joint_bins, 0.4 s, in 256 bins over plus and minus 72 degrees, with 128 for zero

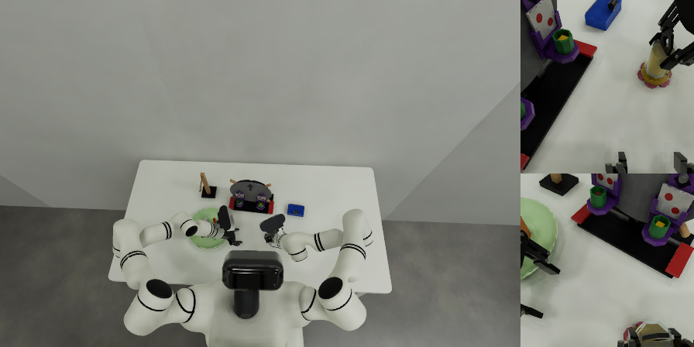R joints 54 87 -170 -108 17 57 87, 322 -83 61, 44 23 -87, 46 -89 0, 36. L joints -47 -85 156 82 -81 -29 28, 318 64 47, 13 -49 -86, -97 -26 0, 53. Camera -86 -41 1330, 49 0 -87, -2 -100 -1

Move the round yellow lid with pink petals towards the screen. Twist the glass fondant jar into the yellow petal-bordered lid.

136 110 116 144 148 70 78 127 128 128 128 128 128 128 128 229
